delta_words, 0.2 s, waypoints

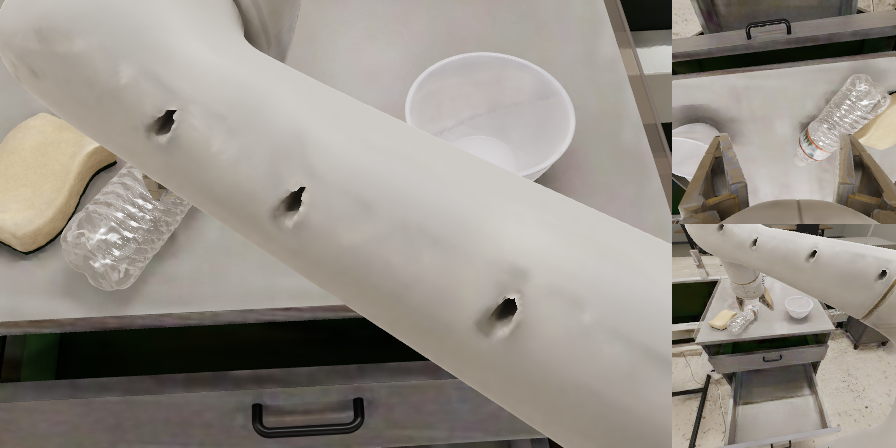R -57 520 408, 3 94 34, -100 1 6, 97. Camera 649, 0 81 59, 100 0 0

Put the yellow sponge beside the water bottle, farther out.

R right 65 up 5 near 23 ccw 4 open 1
